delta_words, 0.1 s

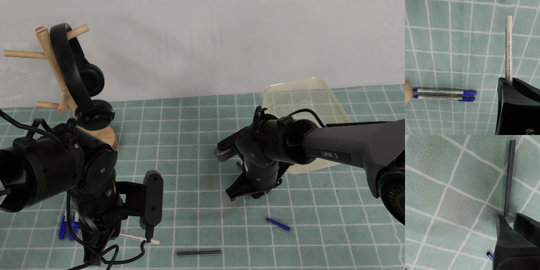R 96 624 322, 9 99 11, 87 -14 47, 15. L -171 529 201, -11 99 -1, 1 -1 -100, 8. Camera 641, -3 80 60, 100 4 0

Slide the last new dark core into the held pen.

R left 1 down 5 away 3 tipaway 1 tipleft 1 close 1 L close 8
